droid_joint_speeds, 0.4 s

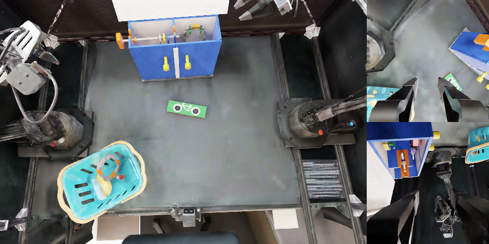R joints -66 -6 3 51 85 104, 256 -166 337, -20 75 -63, -98 -19 9, 36. L joints 36 -44 16 2 103 83, 106 347 340, 17 -20 -96, 64 -72 26, 27. Camera -182 14 814, 25 -1 -97, -5 -100 -1

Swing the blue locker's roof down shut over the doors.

[-0.35, 0.11, 0.11, 0.40, 0.07, -0.20, 0.43, 0.00, 0.00, 0.00, 0.00, 0.00, 0.00, 0.58]
